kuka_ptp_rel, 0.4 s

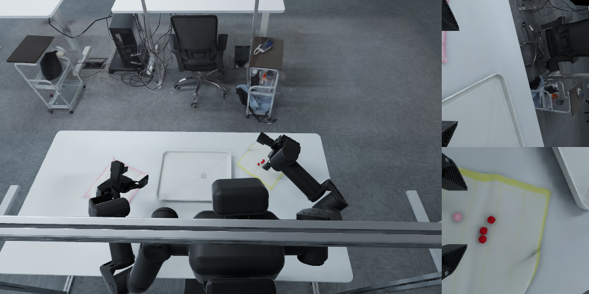R joints -37 -34 42 -106 36 74 87, 495 -188 72, 16 23 -96, 89 -46 4, 70. L joints 20 24 44 -133 1 55 -63, 378 446 165, 77 -28 -58, -36 -93 -3, 108. Camera -194 29 1246, 55 2 -83, 2 -100 -1

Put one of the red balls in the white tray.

R: PTP_REL {A1 -4.62, A2 1.35, A3 5.01, A4 4.17, A5 -2.39, A6 -0.76, A7 -0.56}
R: GRIP(70.4)
